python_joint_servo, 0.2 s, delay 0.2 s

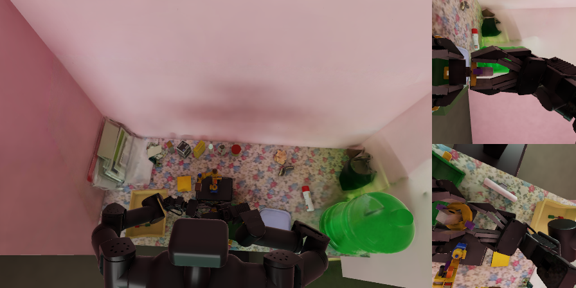R joints -23 -45 71 -146 36 65 68, 242 -38 190, 9 41 -91, 94 26 22, 45. L joints -33 36 -95 -71 46 -50 -43, 245 -19 155, -18 -98 5, -98 18 -1, 40. Camera 65 -43 1399, 40 2 -92, 6 -100 1
right.servo_j([-0.406, -0.793, 1.232, -2.556, 0.636, 1.135, 1.185])
right.gripper.move(0.045)
left.servo_j([-0.575, 0.636, -1.661, -1.246, 0.805, -0.874, -0.743])
left.gripper.move(0.040)

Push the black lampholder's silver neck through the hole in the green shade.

right.servo_j([-0.416, -0.853, 1.202, -2.530, 0.573, 0.925, 1.160])
right.gripper.move(0.000)
left.servo_j([-0.573, 0.639, -1.661, -1.247, 0.805, -0.877, -0.743])
left.gripper.move(0.000)
